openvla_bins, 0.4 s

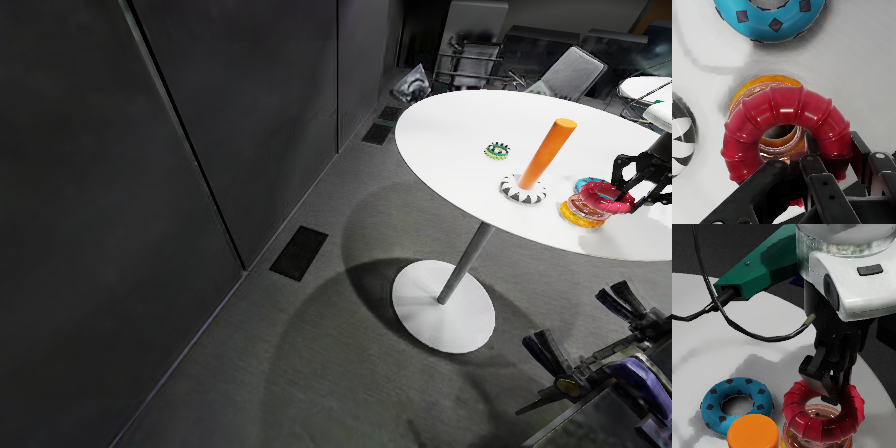R 608 -43 560, 1 68 73, 67 53 -51, 27. Camera 452, 0 -68 -73

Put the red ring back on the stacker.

128 129 129 128 128 128 0
